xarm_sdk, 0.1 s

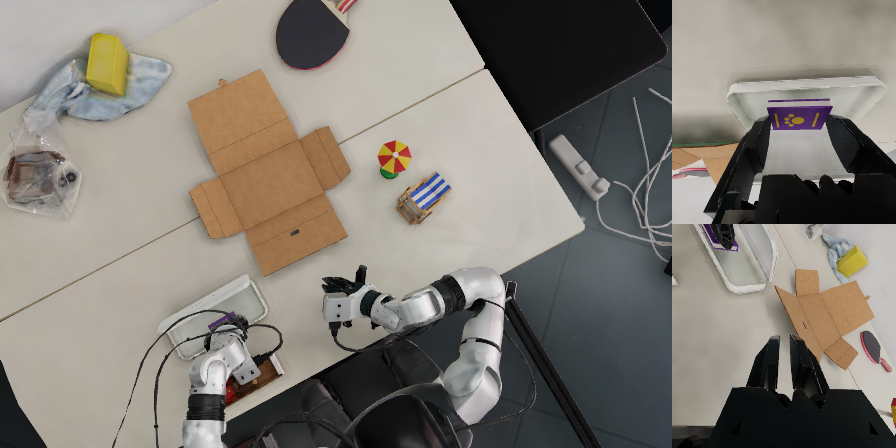R 280 -21 115, 67 46 -58, 73 -52 43, 10. L 308 196 62, 31 6 -95, -1 100 6, 58. Camera 223 -8 1354, 12 -7 -99, -50 -87 0
right.set_servo_cartesian([280.3, -21.2, 115.2, 143.4, -43.4, 81.6])
right.set_gripper_position(107)
left.set_servo_cartesian([308.1, 195.5, 61.7, 176.5, 17.8, 179.6])
left.set_gripper_position(594)

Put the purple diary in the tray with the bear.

right.set_servo_cartesian([257.4, -80.9, 120.2, 129.3, -36.2, 93.9])
right.set_gripper_position(155)
left.set_servo_cartesian([264.9, 188.2, 78.2, 173.4, 17.8, 177.8])
left.set_gripper_position(532)
